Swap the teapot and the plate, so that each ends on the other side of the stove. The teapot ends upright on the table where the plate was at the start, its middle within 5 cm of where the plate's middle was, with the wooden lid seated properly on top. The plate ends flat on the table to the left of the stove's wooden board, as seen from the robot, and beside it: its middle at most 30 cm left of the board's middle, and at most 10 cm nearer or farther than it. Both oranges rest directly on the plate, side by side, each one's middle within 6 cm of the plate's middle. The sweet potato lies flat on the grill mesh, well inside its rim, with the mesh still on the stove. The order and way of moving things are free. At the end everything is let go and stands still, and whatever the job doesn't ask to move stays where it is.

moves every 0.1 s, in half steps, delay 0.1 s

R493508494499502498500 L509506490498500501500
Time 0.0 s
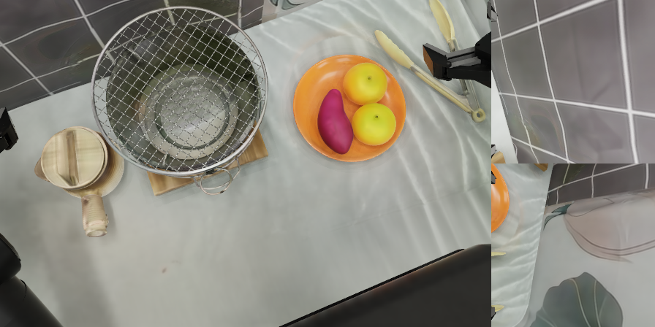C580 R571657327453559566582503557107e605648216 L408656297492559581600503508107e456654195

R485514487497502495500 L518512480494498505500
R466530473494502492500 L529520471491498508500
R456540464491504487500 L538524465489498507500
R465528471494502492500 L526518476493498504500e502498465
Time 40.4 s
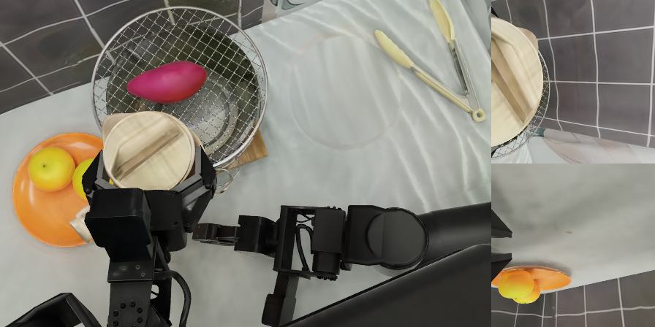C580 R483699256412546508455412517016e612642257 L475638281497540592600501503102e429635165

R555498533492504512500 L563500519500518500490e503526553
R556500529492504512500 L563500519500518500490e506526558
R559504526491506508500 L560498522502516501490
R557502525494506507500 L563502521501516498490
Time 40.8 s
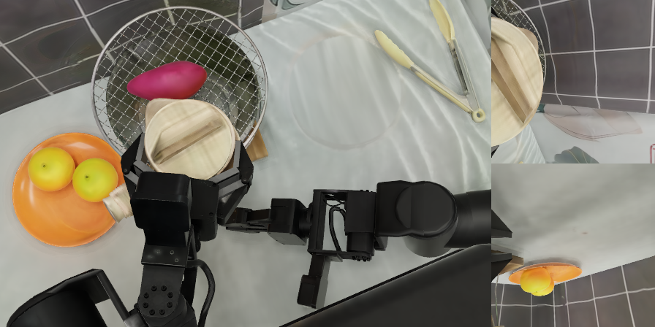C580 R494698262408539507464410524016e621635259 L487639285508539592600501491102e431640175

R558502522496508505500 L562500523501516498490
R560502522496510505500 L560500524500514500490
R560502516499512504500 L559502526500512500490
R561502514501514502500 L561502527501510498490
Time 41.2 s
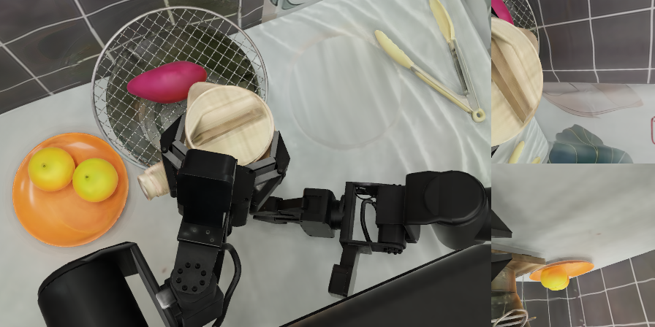C580 R506698266407535511469409528016e628629258 L499639289517539590598501481102e437646185

R560502508504518499500 L559504526501508498490
R560502508505520497500 L559504526500508500490
R559500499507522496500 L559504526500508500490
R561500497511526493500 L558504528500508500490
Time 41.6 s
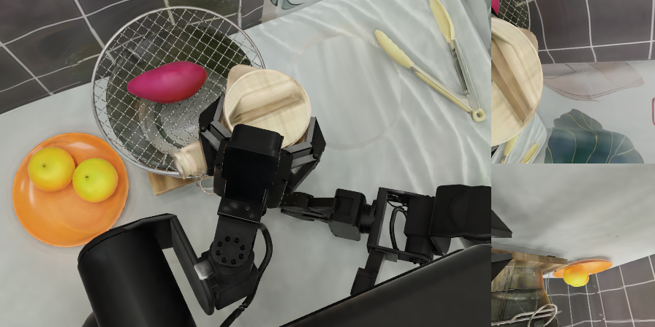C580 R518698269409535525473408528016e634624254 L510640294522539589597500476102e444650195

R561500491511526493500 L558506528500508500490
R562502489511524493500 L558504528500508500490
R564504490511526491500 L561504527501508498490
R562502489509526490500 L561504527501508498490
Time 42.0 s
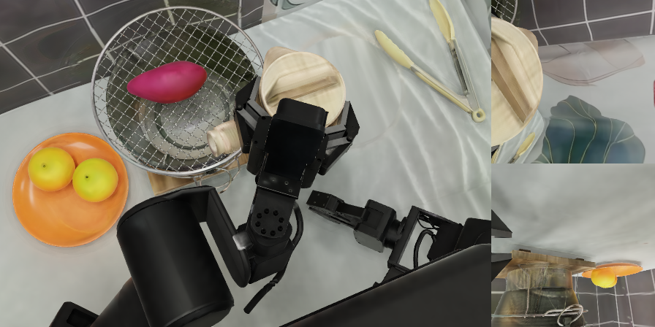C580 R530698269418536544473407525016e639621248 L521641300526539588596500471102e451652204

R560502489509526492500 L561506527500508500490
R561500491511526493500 L561506527500508500490
R559502491511526493500 L559510526500508500490
R559502491511526493500 L557514525500508500490
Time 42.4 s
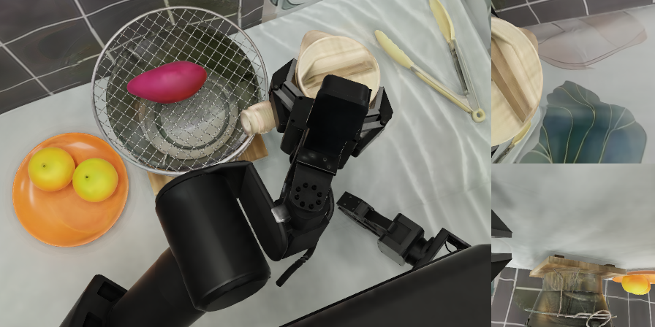C580 R543698269430536562472407522016e640621242 L532643305530539587594501467102e457652211

R561502493511526493500 L553524524500506500490e510492536
R562504494511526491500 L551530524501506498490e506490535
R562502494511526491500 L544540521
R561502493511526493500 L540544518
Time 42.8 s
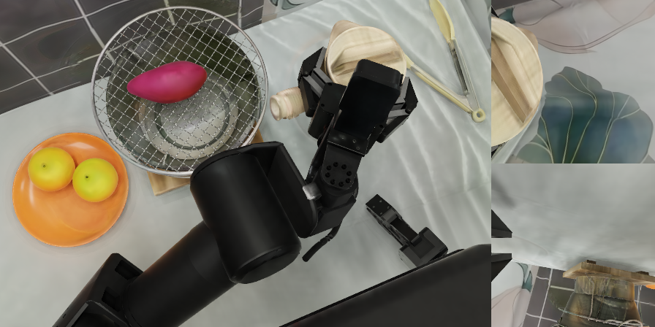C580 R555698268445533576471406519016e640622234 L541648311533539586593500464102e460651217

R557502496511526493500 L535550515498504499490
R556502496511524493500 L530554513e500496513
R532502497507514496500 L521556513e497496511
R511502499 L518560510
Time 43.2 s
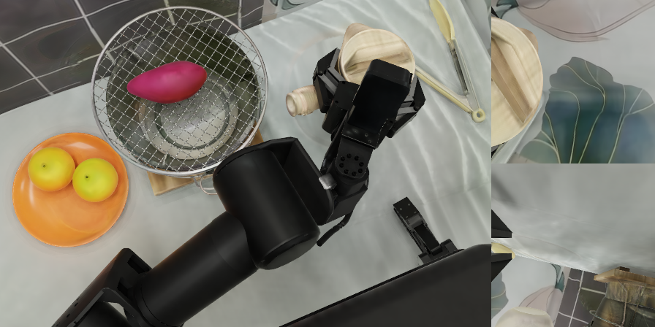C580 R566698267459529587470406517016e639623227 L547658314535539586593499463102e461651219

L514562508
L515560506
L517560505
L519560506
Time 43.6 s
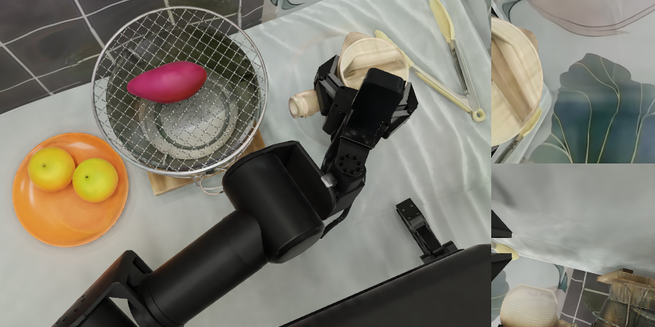C580 R567699267460529587469406517016e639623226 L549670316534539586593500463102e462651219

L517560507
L517552505
L514536502
L512528502e502496513
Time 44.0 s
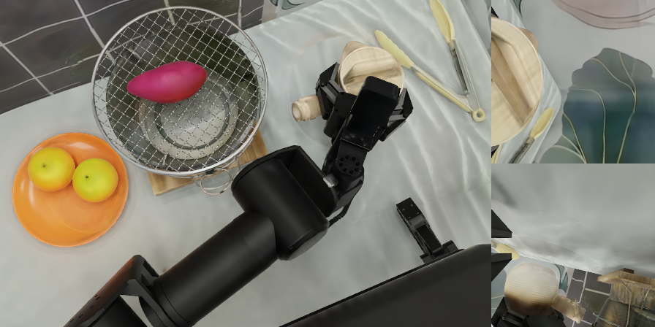C580 R567698267461529587469406517016e639623226 L551681318534539585593500463102e465651218

L510524503e502494515
L505518504
L506514502
L508512500
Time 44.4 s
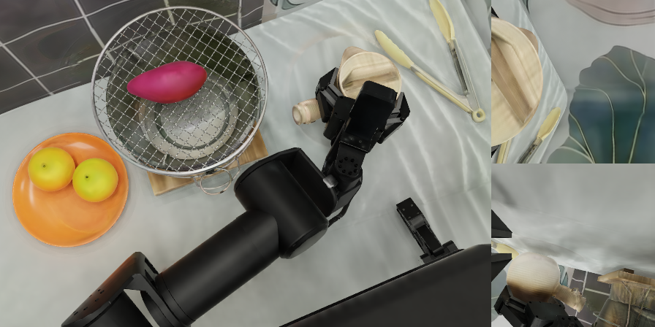C580 R567698267461529587469406517016e639623226 L552686318534539585593500463102e465651220

Re503496490 L508512500
Re503496490 L509506498
R503502497 L507504498e497496511
L507506498e496494513
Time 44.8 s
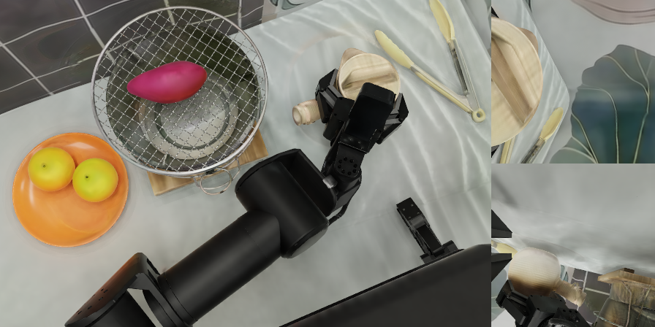C580 R567698267461529587469406517016e639623225 L552688318534539585593500463102e466651220

L502510501
L501510502
L502508501
L506502500
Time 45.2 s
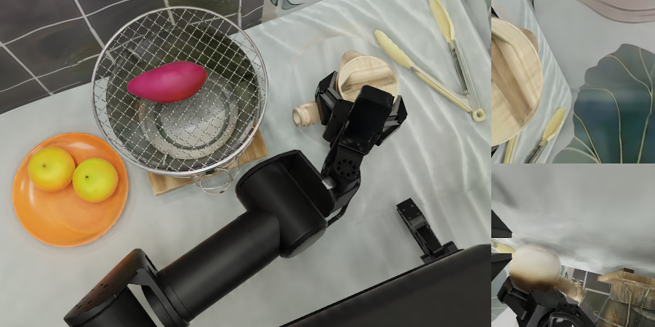C580 R567698267461529587469406517016e639623225 L552690318534539585593500463102e466651221

L507500498
L507500498
L505500497
L505500497
L505500497
L504500499
hold
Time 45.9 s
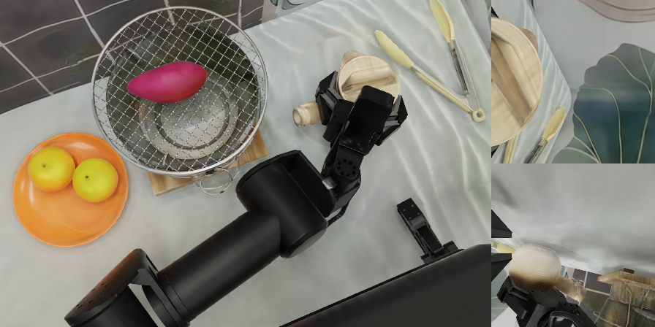C580 R567698267461529587469406517016e639623225 L552690318535539585593500463102e466651221

hold
hold
L500500500500500500514
L500500500500500500506
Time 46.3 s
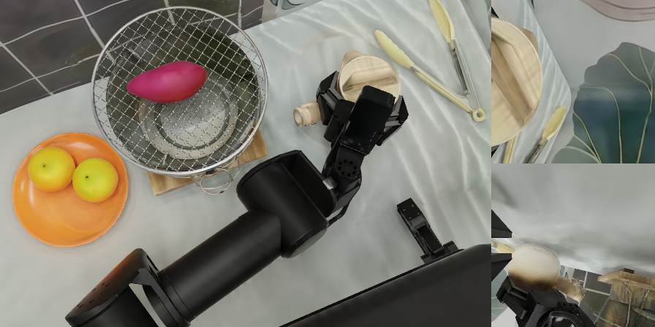C580 R567698267461529587469406517016e639623225 L553690318535539585593500462102e466651221

L500498500500500500505
hold
L493500489
L488496478e475498499
